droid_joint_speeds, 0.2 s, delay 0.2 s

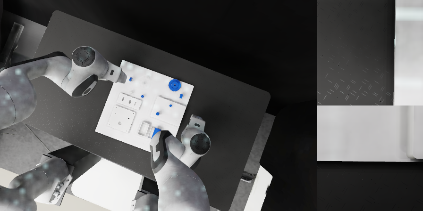R joints 6 21 -8 -152 19 172 -66, 400 -295 22, -1 0 -100, 100 1 -1, 49. L joints 0 26 -9 -128 12 153 25, 534 160 67, 0 2 -100, 2 -100 -2, 14. Camera 448 -132 910, 4 2 -100, 35 -94 0

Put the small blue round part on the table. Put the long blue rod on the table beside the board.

[-0.04, 0.05, 0.04, 0.02, 0.02, 0.03, -0.01, 0.92, 0.11, 0.08, 0.03, -0.04, -0.01, 0.13, 0.14, 1.00]
